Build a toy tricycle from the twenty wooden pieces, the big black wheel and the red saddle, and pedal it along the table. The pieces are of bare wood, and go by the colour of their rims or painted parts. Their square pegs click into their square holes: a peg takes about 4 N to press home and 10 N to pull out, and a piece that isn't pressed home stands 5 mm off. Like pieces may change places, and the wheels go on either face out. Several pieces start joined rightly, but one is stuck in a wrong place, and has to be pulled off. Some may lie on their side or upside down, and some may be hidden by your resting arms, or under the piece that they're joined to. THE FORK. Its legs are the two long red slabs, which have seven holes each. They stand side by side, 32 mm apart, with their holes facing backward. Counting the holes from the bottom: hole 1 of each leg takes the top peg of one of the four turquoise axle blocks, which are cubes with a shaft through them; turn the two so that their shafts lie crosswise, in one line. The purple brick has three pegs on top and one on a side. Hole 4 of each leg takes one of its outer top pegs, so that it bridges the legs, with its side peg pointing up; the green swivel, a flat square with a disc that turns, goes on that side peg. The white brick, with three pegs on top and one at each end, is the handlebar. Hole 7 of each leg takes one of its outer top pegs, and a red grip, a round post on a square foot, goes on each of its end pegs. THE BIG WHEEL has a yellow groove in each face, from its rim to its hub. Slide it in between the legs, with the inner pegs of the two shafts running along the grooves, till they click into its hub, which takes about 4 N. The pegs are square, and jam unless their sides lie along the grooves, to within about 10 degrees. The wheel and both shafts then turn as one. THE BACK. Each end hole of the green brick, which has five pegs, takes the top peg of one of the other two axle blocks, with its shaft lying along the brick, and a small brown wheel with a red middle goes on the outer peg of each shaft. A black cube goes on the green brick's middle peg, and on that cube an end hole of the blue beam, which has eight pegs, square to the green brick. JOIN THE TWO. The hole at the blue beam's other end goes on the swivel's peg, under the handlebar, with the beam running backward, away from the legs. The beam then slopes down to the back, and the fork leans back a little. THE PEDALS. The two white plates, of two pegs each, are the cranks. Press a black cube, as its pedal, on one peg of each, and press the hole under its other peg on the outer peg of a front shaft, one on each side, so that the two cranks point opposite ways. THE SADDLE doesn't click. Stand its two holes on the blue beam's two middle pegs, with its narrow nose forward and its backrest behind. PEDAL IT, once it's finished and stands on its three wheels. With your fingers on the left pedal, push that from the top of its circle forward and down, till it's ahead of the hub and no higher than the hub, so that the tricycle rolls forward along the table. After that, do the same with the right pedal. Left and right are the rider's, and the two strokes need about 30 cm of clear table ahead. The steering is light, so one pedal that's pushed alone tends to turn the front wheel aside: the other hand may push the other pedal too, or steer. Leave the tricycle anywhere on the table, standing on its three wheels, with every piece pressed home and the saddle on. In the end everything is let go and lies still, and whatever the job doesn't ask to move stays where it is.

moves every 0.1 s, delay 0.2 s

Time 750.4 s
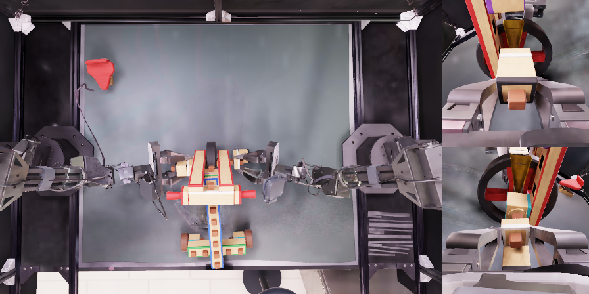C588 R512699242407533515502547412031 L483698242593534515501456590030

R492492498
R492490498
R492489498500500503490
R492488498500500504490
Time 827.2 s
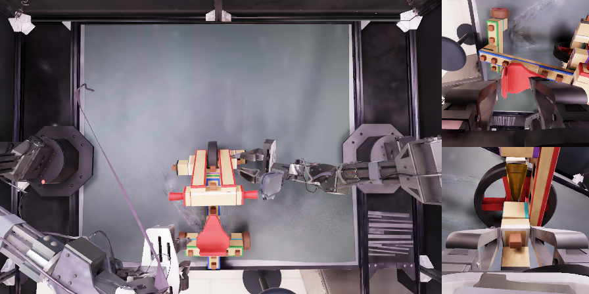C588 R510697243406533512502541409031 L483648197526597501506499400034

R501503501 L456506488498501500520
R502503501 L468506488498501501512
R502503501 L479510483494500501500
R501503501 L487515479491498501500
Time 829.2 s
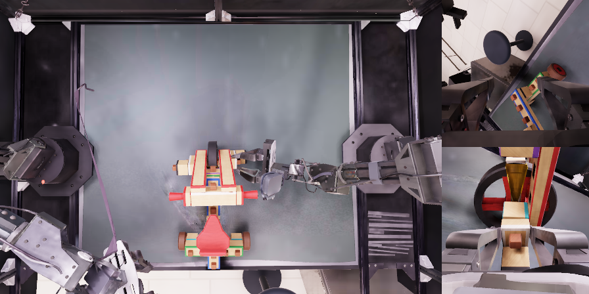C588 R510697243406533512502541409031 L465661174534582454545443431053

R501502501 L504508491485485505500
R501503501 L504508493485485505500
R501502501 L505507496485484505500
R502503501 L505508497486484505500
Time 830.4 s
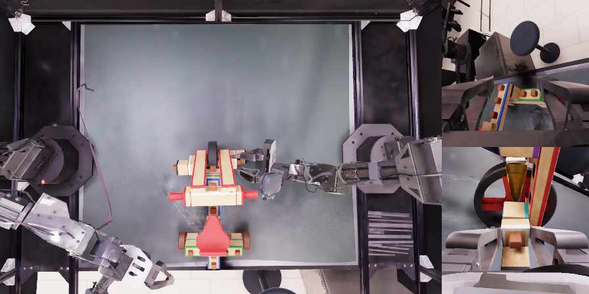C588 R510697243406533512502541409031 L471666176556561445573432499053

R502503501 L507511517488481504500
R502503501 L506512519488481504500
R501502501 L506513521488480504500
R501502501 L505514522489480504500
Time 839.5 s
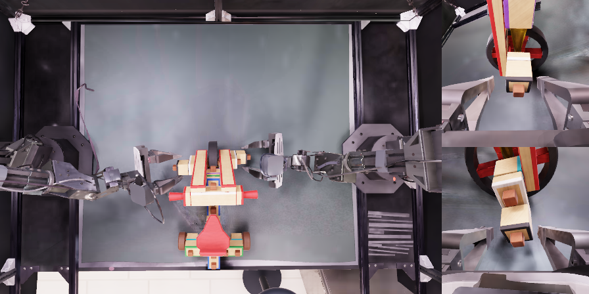C588 R517707246414551505503515401053 L476690240586547521498463593053

L501501497
L501501498
L501502498
L501502497
L501502498
L501501498
L501501498
R500500503 L501500502499500500500
R500499506501500500500 L502498507
R500499509503501500500 L502498515496501500500
R501500509505502500500 L502497522495502500500
R501501508507501500500 L500499525494502500500
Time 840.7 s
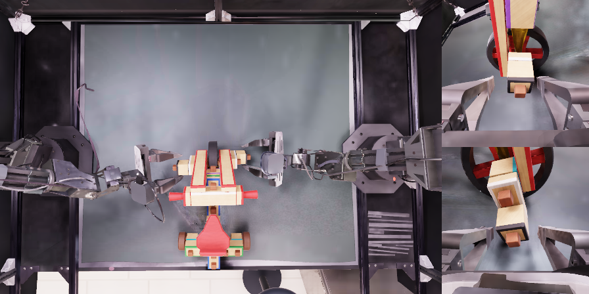C588 R517706247414550506502516401053 L476690241586547519498465594053

R501501506508500500500 L497501523494501501500
R501502505508500499500 L496503521494501501500
R501503505508500499500 L497504519494502501500
R501504504507500499500 L497505520494502501500
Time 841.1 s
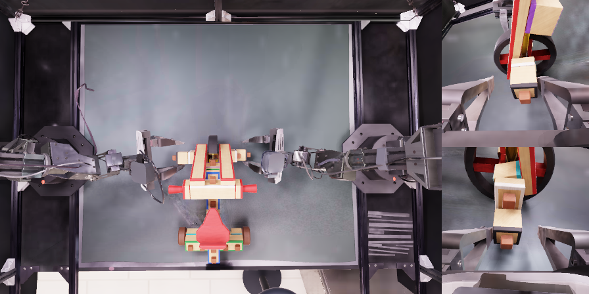C588 R517705251413548512500524403053 L477689250587547515498474596054

R501504504507499498500 L497506519495502502500
R502503504507499498500 L497505518496502501500
R502502503507499498500 L498505515496502501500
R501502503505500499500 L499504512497502501500
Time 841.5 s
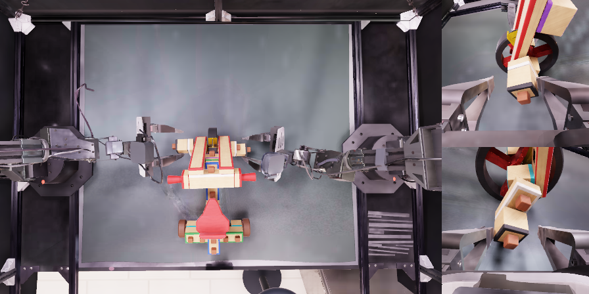C588 R517705253413547516499531405053 L477689256587548511498482598054

R501501501504500499500 L500505509498501501500
R501501500503499499500 L501504508498501500500
R501501500503499499500 L502503507497501500500
R501501500503499499500 L501503509
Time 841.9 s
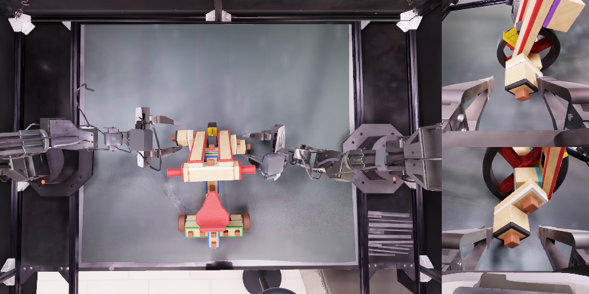C588 R518705255414546519499537407053 L476691261586550507499487599054

L502502506
R501500500502499500500 L502502505499500500500
R500500500502499500500 L502502504498500500500
L501502503
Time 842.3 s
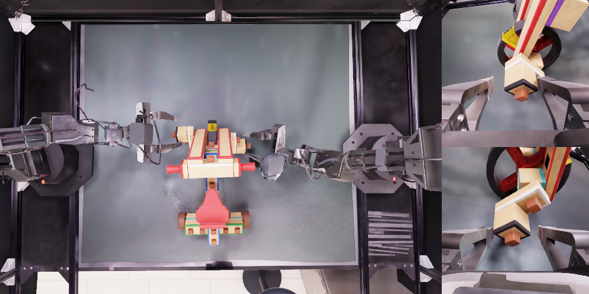C588 R518705255414546521500540408053 L476691264587550506500489599054

L501502503
L502501501
L502502501
L502501500
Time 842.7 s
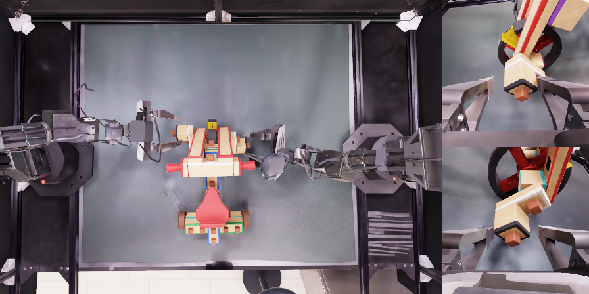C588 R518704256414546521500541409053 L476691264586550505500490599054

hold
hold
hold
hold
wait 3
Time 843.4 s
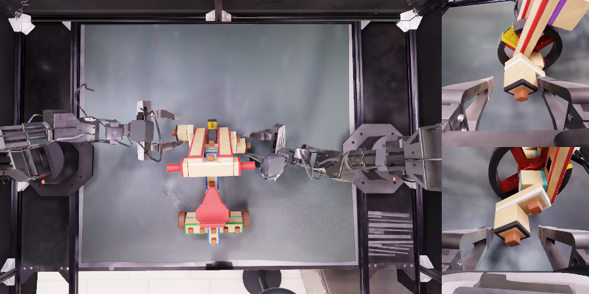C588 R518704256414546521500541409053 L476692265586550505500490600054

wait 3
R500499502501500500500 L499501503499500500500
R499498503503499500500 L498502506498499500500
R499495507504499500500 L497504514496498500500
R499494511505499500500 L496506518495498500500
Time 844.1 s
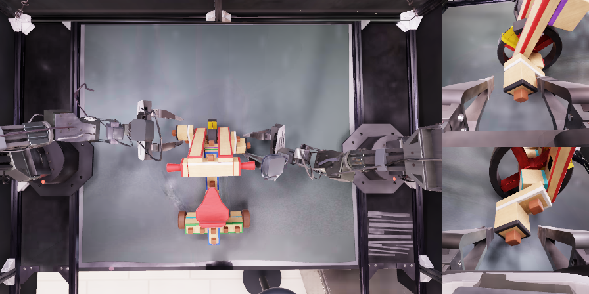C588 R518705255414546521501542409053 L476692265587550505500492600054

R499491513505500501500 L497506521495499500500
R499489514505500501500 L497507521496500500500
R500489514504501501500 L498507520497500500500
R500489514504501501500 L498508520497500500500
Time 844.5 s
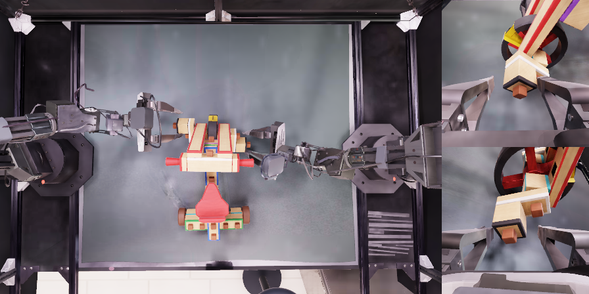C588 R518704257414546521503547412053 L476693269587550503498498600054

R501489515503501501500 L498508518
R501489515 L498508518498500500500
R501489516 L498507517
R500489516501502501500 L499506514
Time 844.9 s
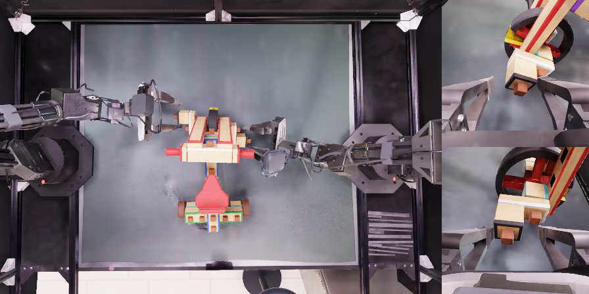C588 R518701261413544523504552414053 L475696277587550501498502600054

R500491513 L499505511
R499491512 L499504509
R499491511 L499503508
R498490512 L499504508
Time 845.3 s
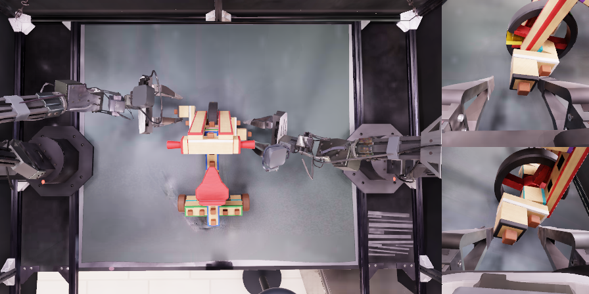C588 R518699265413544524503553415053 L475698281587550500497504600054

R498491511 L499503507
R498492510 L498502507
R497491509 L499502506
R497492509 L499502504
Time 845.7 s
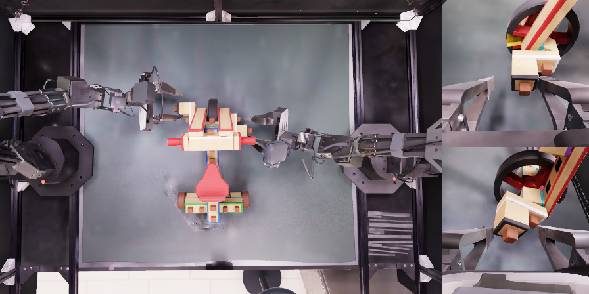C588 R519698267414545524504553415053 L475700283587550500497504600054

R496492507 L499501503
R496493505 L498500501
R496492505
R495492504
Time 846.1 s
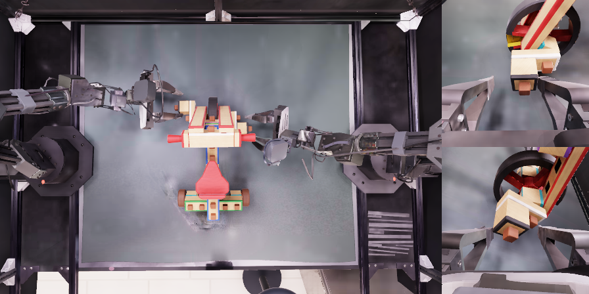C588 R519698268414545524504553415053 L475700284587550500497504600054

R495492505 L498499501
R496493504
R496493505 L499499501
R496493505 L499499501
R496493505 L499499501
R496493505 L499499501
R496493505
R496493505
R496493505
R496493505
R496493505
R496493505
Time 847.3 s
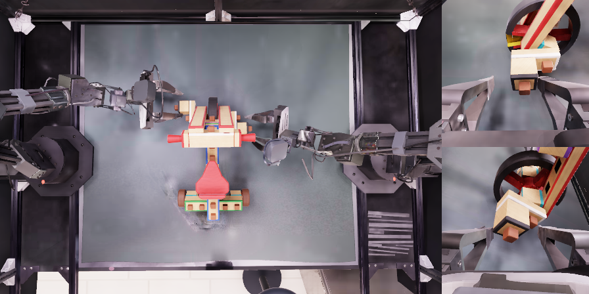C588 R519698268414545524504553415053 L475701284587550500498504600054

R496494505
R496493505
R496493505
R496493504
R496493505
R496493505
R496493505
R496493505
R497492505499502503500 L500501500
R497492505499502503500 L502500500
R498491508 L503502503501501500500
R498490512498502502500 L503504506
R498488517497502502500 L503507509502501500500
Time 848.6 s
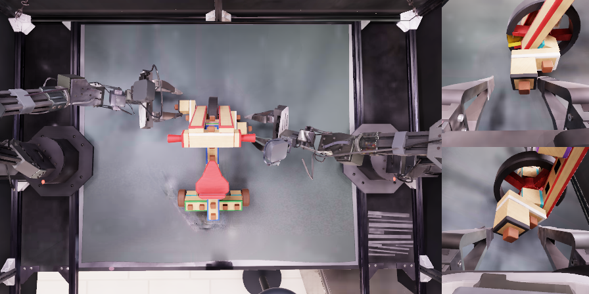C588 R519698268414545524504553415053 L475700285587550501497503600054

R497487520497502502500 L504508512
R496486522497502502500 L503508513503500500500
R496486523497502502500 L503508513504500500500
R496487523496502502500 L503507512505500500500
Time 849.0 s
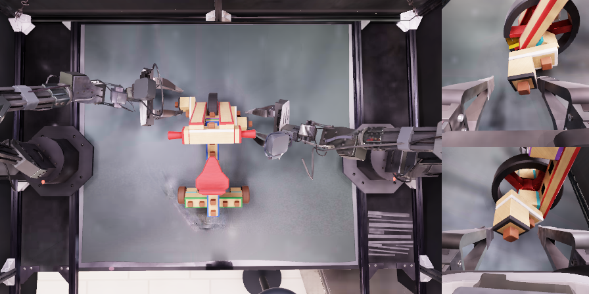C588 R519696272414545523504550413053 L475702287587550501498501600054

R496486524496501502500 L504507512504500500500
R496487525496501502500 L503507512505500500500
R496488525496501501500 L503506511505500500500
R496488525495501502500 L504505510505500500500
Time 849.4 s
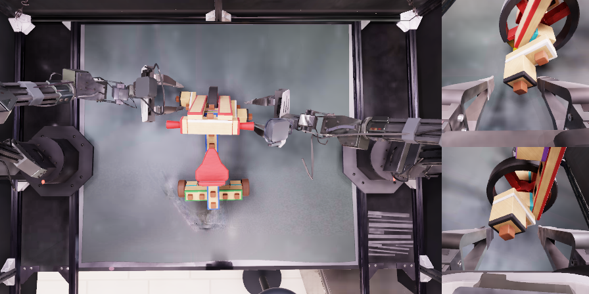C588 R519694277414547521503545411053 L475704290587550503499495600054

R496487523496501502500 L504505509505500500500
R497489520497501502500 L503504508504500500500
R497491517 L502503506503499500500
R497491516498501501500 L503502505503499500500
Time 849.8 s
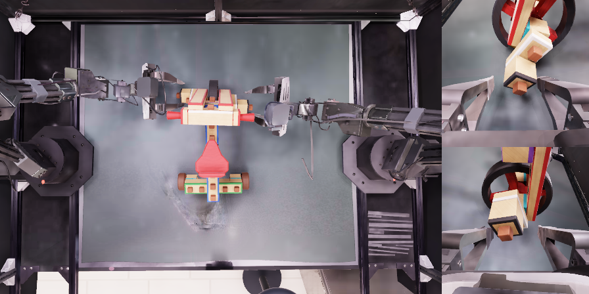C588 R518693284414548517503538408053 L475705293586550507499488599054

R496492515 L503503504
R497493517498501501500 L503504503502500500500
R497494514 L502504502
R498495513499501501500 L503502502501501500500
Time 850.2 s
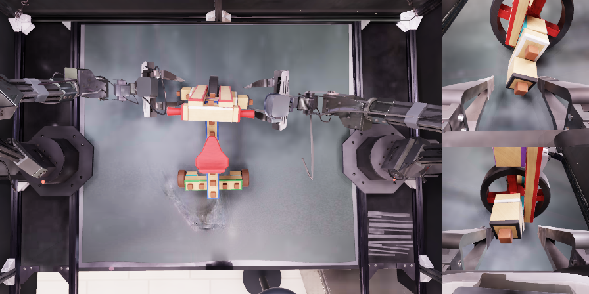C588 R518692287414549515503535407053 L475706295586549510498484599054

R497494513498502502500 L504502502502501500500
R497494511 L503502501
R498495510 L503502502
R498494508 L503502500
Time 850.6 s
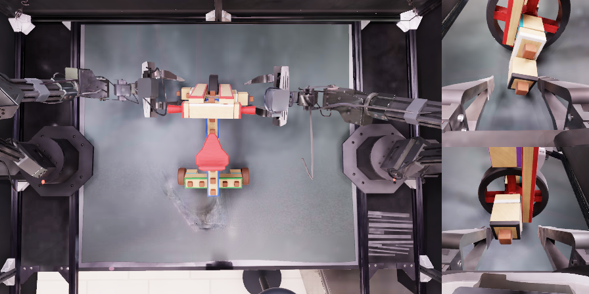C588 R518691289414549514503533406053 L475706296586549511498481598054

R498495508 L503502500
R498495508 L503502500
R498495508 L503502500
R498495508 L503501500
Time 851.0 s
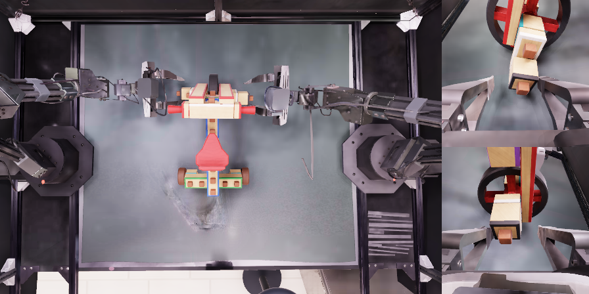C588 R518691289414549514503533406053 L475706296586549511498481598054

R497495507 L503502500
R497494508 L503502499
R498496507 L503501501
R499496506 L502501500
R499496506 L503500500
R499496505 L502500499
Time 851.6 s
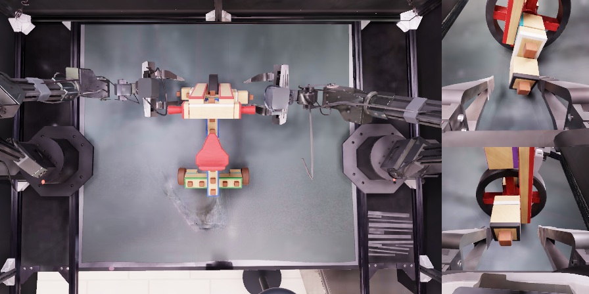C588 R518691290414549514503533406053 L475706296586549511498481598054

R499496506 L503500499
R499496505 L502500500
R499496506 L502500499
R499496506 L502500500
R499496506 L502500500
R499496505 L503500499
R499496505 L502500499
R499497504 L503500500
R499497504 L502500500
R499497504 L502500500
R499497504 L503500500
R499497504 L502501499
R499497503 L503500500
R500498502 L504500500
R500498506499501500500 L504500502501501500500
R501497511497501500500 L504501503503501500500
R500497518495501500500 L503501505505501500500
R500499522494501500500 L502501506506500500500
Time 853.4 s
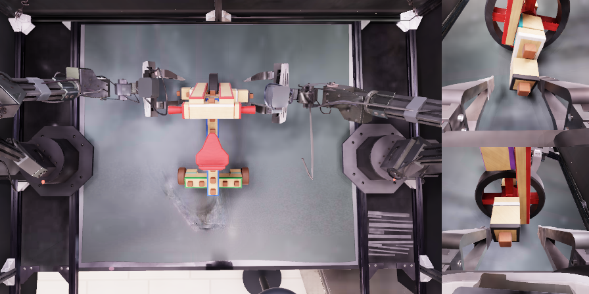C588 R517690291414548514502532405053 L476706296586549511499480598054

R500499524494500500500 L503500507507500500500
R500499524494500500500 L503500507507500500500
R501500524494500500500 L502499507507500500500
R500500523494500500500 L502498506507500499500
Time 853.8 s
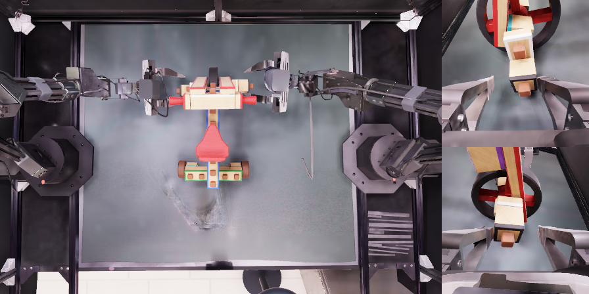C588 R518690298414550511501523403053 L476706299586548515499472596054

R500501523494500500500 L502498506507500500500
R501502523494500500500 L501498506506500500500
R501501522495500501500 L501497505505500500500
R501501520496500501500 L501497505505500500500
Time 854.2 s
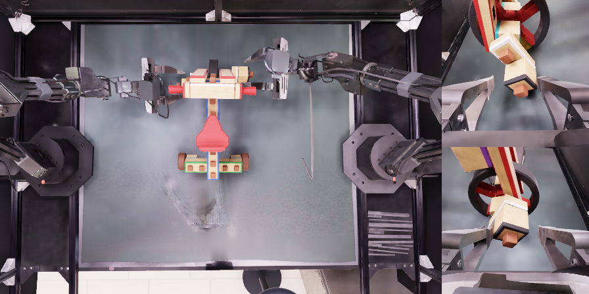C588 R518691305414551507501514401053 L476705301586546520499463593054

R500501516497500500500 L501497504504500500500
R500500513497500500500 L502496503503501499500
R500500513 L502495504503500499500
R500500512498500501500 L502495505503500499500
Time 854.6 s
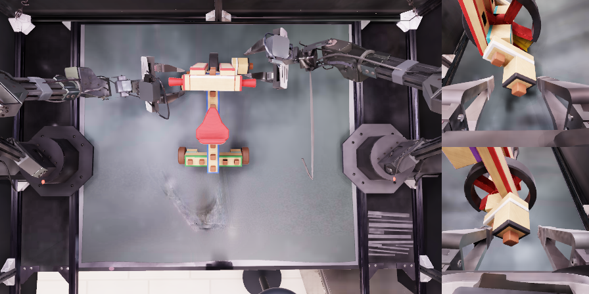C588 R518693310414551504501509400053 L476705303586546522499458591054

R500499512 L502495505
R500498509 L502495504502500499500
R500497509499501500500 L502495504
R500498509 L502494505502500499500
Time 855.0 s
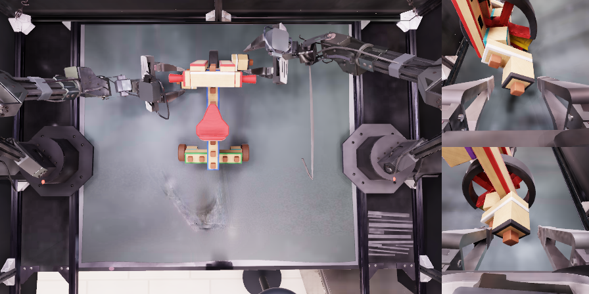C588 R518694313414551501501505400053 L476705303586545523500456590054

R500498508 L501495504
R500497506 L502494503
R500497504 L503495503
R500496504 L503495502
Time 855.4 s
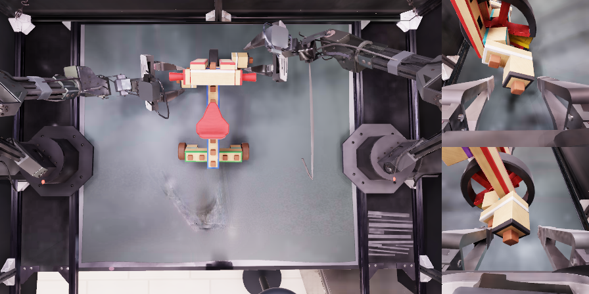C588 R518694315414552501501504400053 L475704304586545523500455589054

R500496504 L503495502
R500496505 L502496502
R500496504 L502495502
R500496504 L502495502
R500496505 L502495502
R500497505 L502495502
R500496504 L502495502
R500497504 L502497502
R500496504 L501498501
R500497504
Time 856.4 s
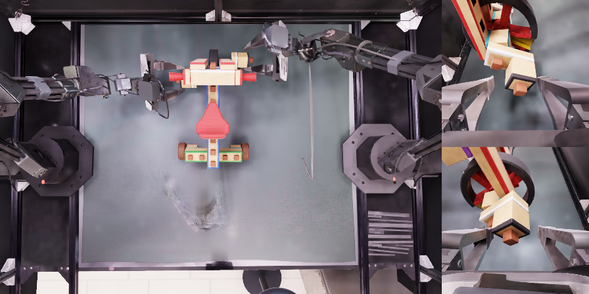C588 R518694315414552501502504400053 L476704304586545524500454589054

R500496504
R500497504
R500496504 L502498500
R500496504
R500496505
R500497504
R500497504
R500496504
R500497504
R500496504
R500496504
R500497506 L500499501501500500500
R500497508500501501500 L500498503
R501500513498502501500 L500497505503501500500
R502501517497502501500 L500495507504501500500
R502503521497501501500 L499493510505501500500
R502504522497501501500 L498493511504500500500
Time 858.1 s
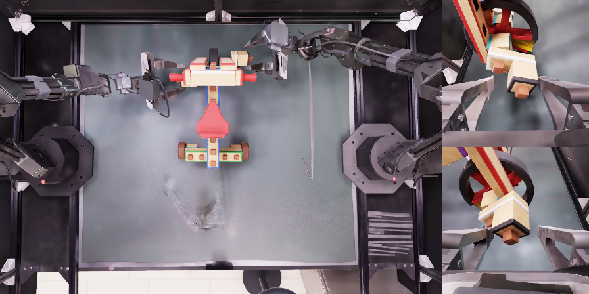C588 R518695317414551500501501400053 L476702306587544524500452588054

R502504521 L498493512504500501500
R501503520499501500500 L498493513503500501500
R500503519 L498493514
R499503519 L499492515
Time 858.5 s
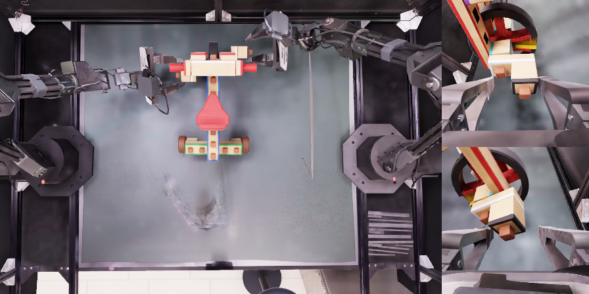C588 R519698323414551498500497400053 L476700309587543526500448586054

R500503518 L498493515
R500502516 L499493514
R500501513 L499495512
R500499511 L499496510
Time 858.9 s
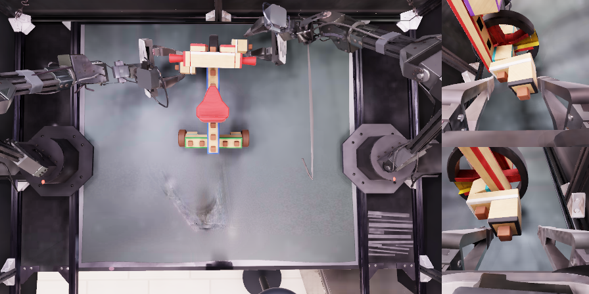C588 R519700327414552498500496400053 L476697313587543526500448585054

R500499510 L499496509
R500498511 L499496510
R500498510502501501500 L499496509
R501497510503501501500 L499498508499500500500
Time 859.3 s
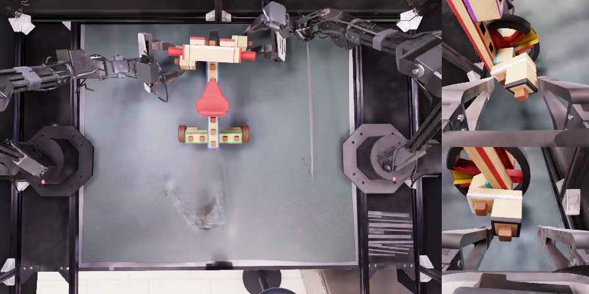C588 R519702330414552497501496400053 L476696316587543526501447585054

R500497509 L499498507
R499496507 L499499505
R500495506 L498501504
R500495505 L498501502
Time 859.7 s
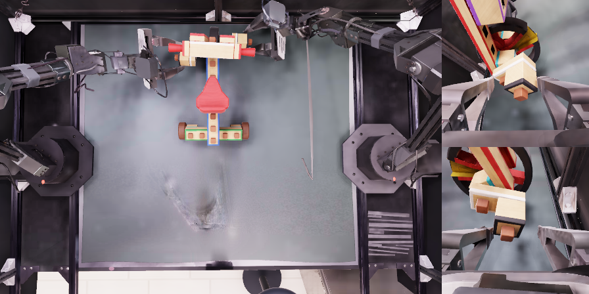C588 R519703331414552498500496400053 L476695318587543525501448585054

R500494505 L499500502
R500494505
R500494505
R500494505 L499501502
R499494504 L499500502
R500495503 L499502501
